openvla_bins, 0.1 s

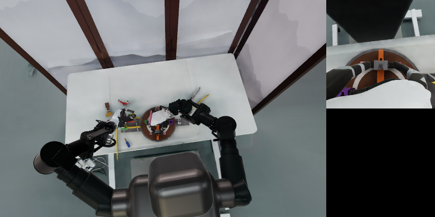R -34 128 1169, 3 79 62, -100 3 1, 35, tips -31 128 185, -37 178 193, -34 130 137, -57 133 135, -75 133 133. L -154 27 1074, 89 -25 38, -45 -58 68, 26, tips 47 128 182, 54 170 190, 48 129 136, 70 130 131, 89 132 128. Camera 1244, -2 -36 -93

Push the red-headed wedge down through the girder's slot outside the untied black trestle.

128 128 127 127 128 128 112 128 128 128 128 128 128 128 128 128 128 128 128 128 128 128 124 128 129 128 126 131 75 128 128 128 128 128 128 128 128 128 128 128 128 128 128 128
